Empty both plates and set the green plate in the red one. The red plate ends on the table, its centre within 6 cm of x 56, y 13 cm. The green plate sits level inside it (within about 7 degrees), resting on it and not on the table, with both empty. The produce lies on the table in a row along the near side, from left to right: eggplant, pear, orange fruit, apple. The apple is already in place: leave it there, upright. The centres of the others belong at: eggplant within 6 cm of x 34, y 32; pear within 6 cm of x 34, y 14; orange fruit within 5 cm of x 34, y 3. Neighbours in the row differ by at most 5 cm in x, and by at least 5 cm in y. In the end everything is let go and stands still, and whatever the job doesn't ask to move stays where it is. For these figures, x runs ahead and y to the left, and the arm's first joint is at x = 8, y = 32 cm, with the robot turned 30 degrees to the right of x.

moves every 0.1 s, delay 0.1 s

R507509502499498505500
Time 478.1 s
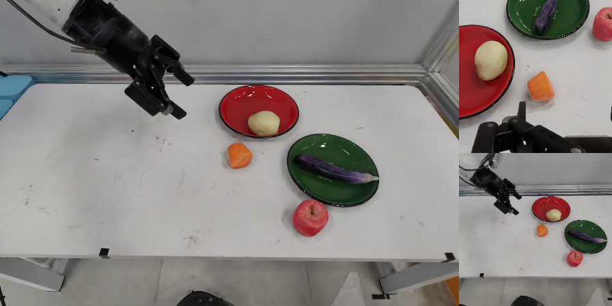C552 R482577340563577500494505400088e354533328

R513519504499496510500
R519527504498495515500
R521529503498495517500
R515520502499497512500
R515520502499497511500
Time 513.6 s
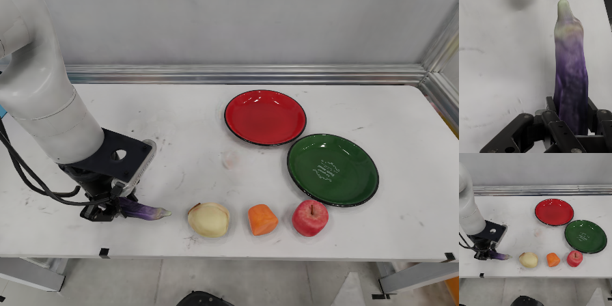C552 R445622305500600500465500406034e373517332

R493514498
R496512499
R498511500
R499509499
R499508499
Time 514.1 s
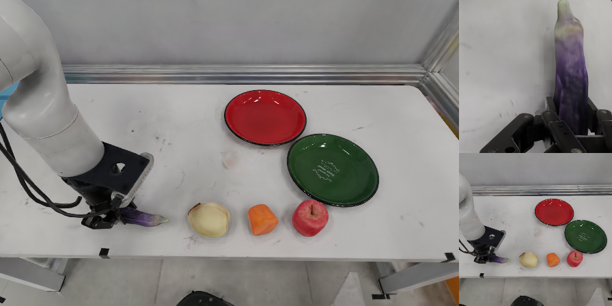C552 R444628304500600500466500406034e372520334

R499507500
R498507500
R499507500
R499506499e501498499
R499504499500499500522e500497498
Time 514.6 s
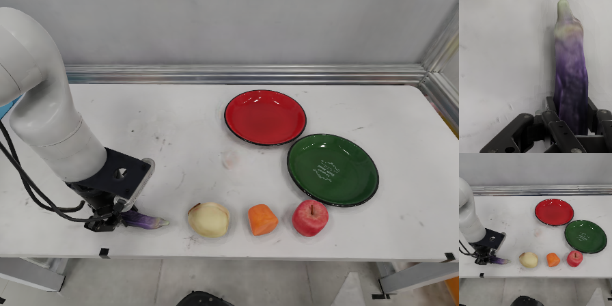C552 R443631304500600500466500406034e372521335

R499501501501500500522
R500500501500500500519
hold
hold
hold
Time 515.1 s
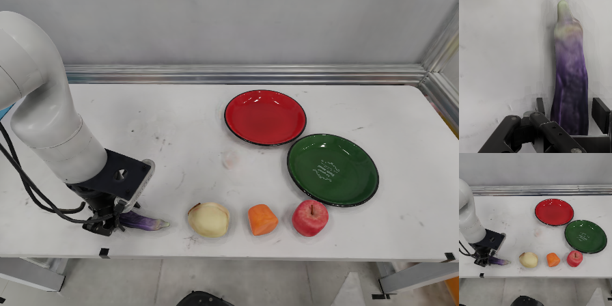C552 R443631304500600500466500406054e372520334

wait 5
R501489501
R502477503
R510468514502502498495
R515465523502504497495
R518474528504508495492
R520485530505511493495
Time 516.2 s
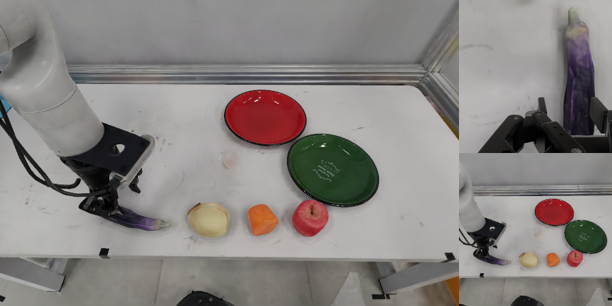C552 R448618312503600502459503409048e369519332

R514493522504509495500
R514497522503508495494
R518499527504512494494
R515500523503509494500
R514500522503508494494
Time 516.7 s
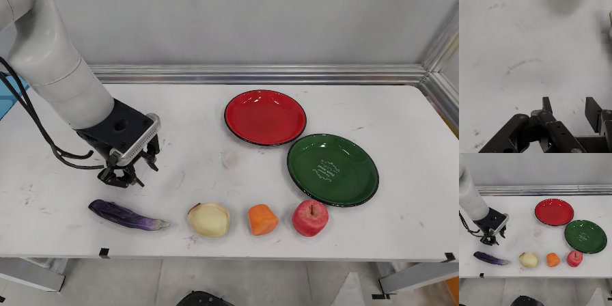C552 R455616325514599508444514419040e365525333

R517500527504511494495
R515500523503509495500
R515501522503509494494
R518501527504512493495
R514501523503508495500
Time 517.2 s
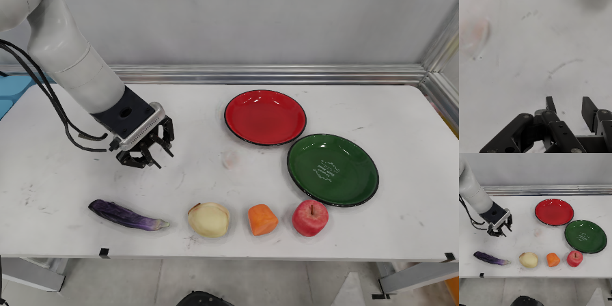C552 R464616337526596511430526434031e361533334

R514501523503508495494
R518500527505512493494
R514500523503508494500
R513501522503508495494
R518500528504512494495
